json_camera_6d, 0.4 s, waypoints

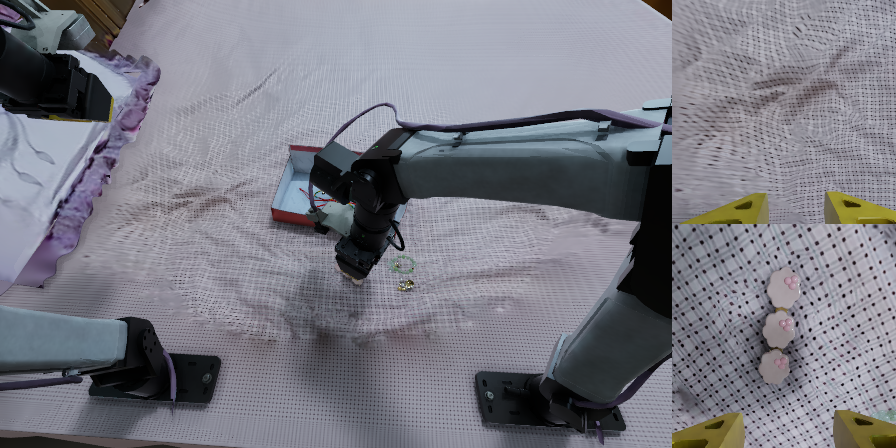R 45 66 542, -7 57 82, 53 -67 51, 35. L -338 -153 416, 3 12 99, 100 3 -4, 22. Camera 548, -3 -59 -81
{"right": {"position": [0.045, 0.066, 0.542], "rotation": [-0.843, -0.474, 0.253, 0.532, -0.674, 0.513], "gripper": 0.035}, "left": {"position": [-0.338, -0.153, 0.416], "rotation": [0.038, -0.992, 0.120, 0.999, 0.033, -0.038], "gripper": 0.022}}

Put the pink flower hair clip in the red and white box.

{"right": {"position": [0.046, 0.074, 0.544], "rotation": [-0.832, -0.502, 0.234, 0.548, -0.686, 0.478], "gripper": 0.036}, "left": {"position": [-0.338, -0.153, 0.416], "rotation": [0.038, -0.992, 0.122, 0.999, 0.033, -0.039], "gripper": 0.023}}
